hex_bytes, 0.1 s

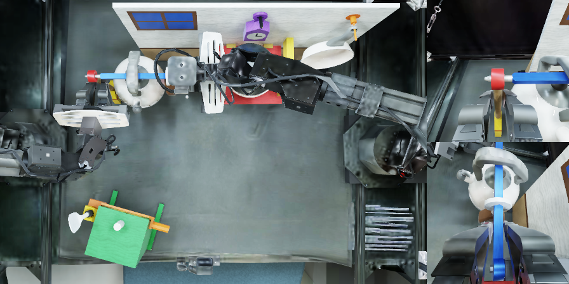R -49 670 156, -66 74 13, -2 -19 98, 13. L -242 711 157, -1 50 87, 100 2 0, 11. Camera 868, 2 100 2, 100 -2 0

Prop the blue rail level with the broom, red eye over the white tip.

7F67FA81E8127D17EEFFF800800800800800800FFF
